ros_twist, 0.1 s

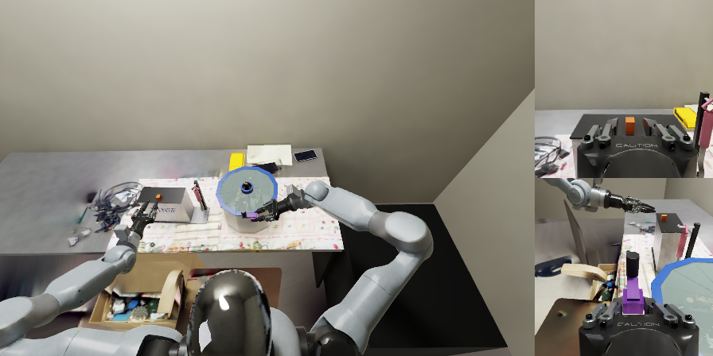R 497 -20 243, 2 85 -53, 100 -3 0, 30. L 603 439 240, 98 -9 -20, -9 -100 0, 39. Camera -51 -62 1164, 64 -2 -77, -5 -100 -2

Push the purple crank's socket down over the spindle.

right_twist: {linear: {x: 0.269, y: 0.004, z: 0.036}, angular: {x: 0.00, y: -0.05, z: -0.17}}
right_gripper: {position: 0.000}
left_twist: {linear: {x: 0.000, y: 0.000, z: 0.000}, angular: {x: 0.00, y: 0.00, z: 0.00}}
left_gripper: {position: 0.040}
